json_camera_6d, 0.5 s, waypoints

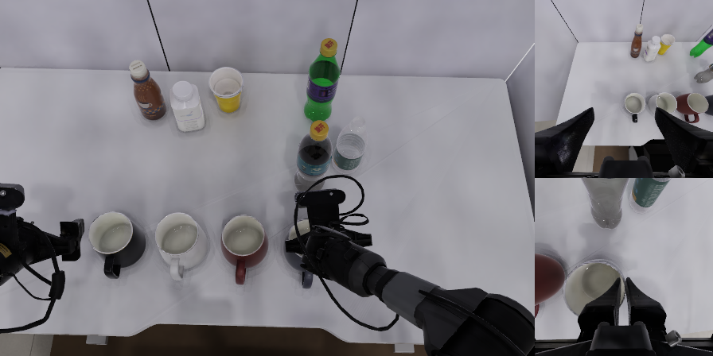R 114 112 896, 15 4 99, 98 -10 -15, 8. L -330 71 715, 1 -22 97, 100 2 -1, 99. Camera 947, 0 -40 -92
{"right": {"position": [0.114, 0.112, 0.896], "rotation": [-0.094, -0.994, 0.056, 0.984, -0.101, -0.150], "gripper": 0.008}, "left": {"position": [-0.330, 0.071, 0.715], "rotation": [0.018, -0.975, -0.223, 1.000, 0.020, -0.008], "gripper": 0.099}}

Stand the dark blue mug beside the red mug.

{"right": {"position": [0.115, 0.111, 0.896], "rotation": [-0.098, -0.994, 0.055, 0.983, -0.106, -0.152], "gripper": 0.038}, "left": {"position": [-0.330, 0.071, 0.715], "rotation": [0.019, -0.975, -0.223, 1.000, 0.021, -0.007], "gripper": 0.100}}
